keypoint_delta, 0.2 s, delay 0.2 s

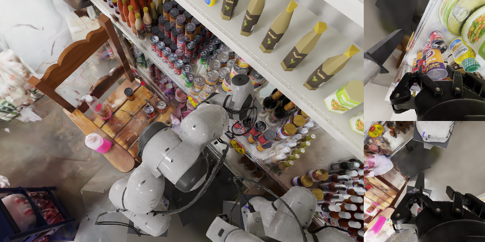R 143 878 -153, -9 100 -1, 13 0 -99, 72. L 357 1062 345, 38 91 -18, 29 7 95, 72. Camera 1335, 0 95 30, 100 0 0

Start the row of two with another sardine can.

R500500500501500495500500504 L490471503499499497502500505
